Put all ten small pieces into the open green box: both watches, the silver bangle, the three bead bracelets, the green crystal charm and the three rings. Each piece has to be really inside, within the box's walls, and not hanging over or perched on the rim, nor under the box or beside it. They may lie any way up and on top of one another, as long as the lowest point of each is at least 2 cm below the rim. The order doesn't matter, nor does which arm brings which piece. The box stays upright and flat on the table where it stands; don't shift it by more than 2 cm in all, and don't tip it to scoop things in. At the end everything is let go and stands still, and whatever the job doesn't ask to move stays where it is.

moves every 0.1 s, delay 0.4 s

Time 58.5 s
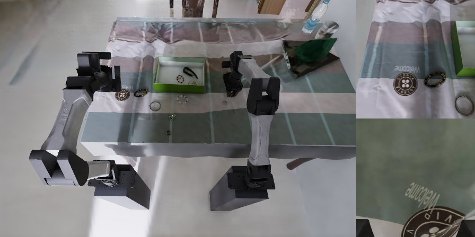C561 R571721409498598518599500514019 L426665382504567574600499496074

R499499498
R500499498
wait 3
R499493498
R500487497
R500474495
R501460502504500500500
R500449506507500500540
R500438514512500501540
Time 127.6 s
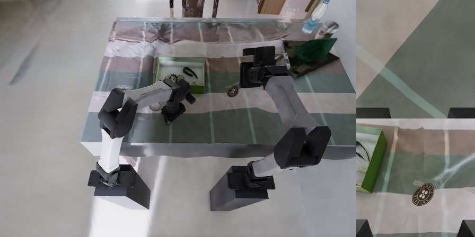C561 R570670388495574567600500508031 L484711365506600505565500424016

L511468587524488480490
L510473585524487479490
L509483584521487480490
L508490583519487481490
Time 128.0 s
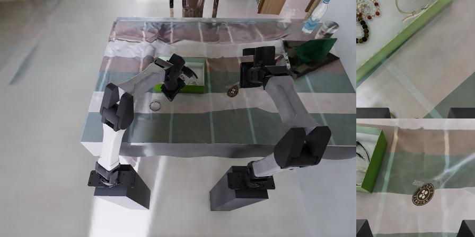C561 R570670388495574567600500508031 L487700393520594528573505432016

L508507579515489483490
L508521574512491486490
L506534555507495490490
L505541541504497494490
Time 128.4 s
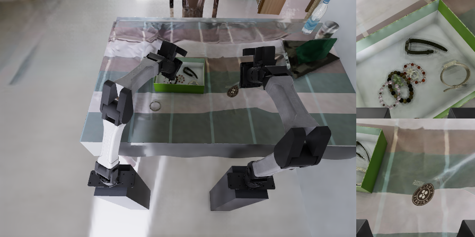C561 R570670388495574567600500508031 L490694423533575558583506444016

L504535525502499496490
L505524519503500496490
L504509513504500496490
L502502511504500496490
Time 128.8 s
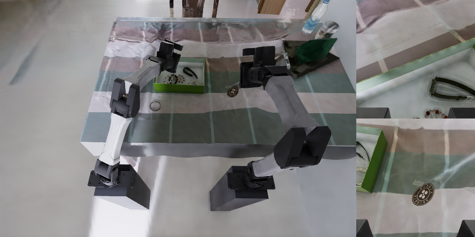C561 R570670388495574567600500508031 L492707445535563570589503454016

L500501507
L498505503
L497506501498500499516
L497506501498500500516
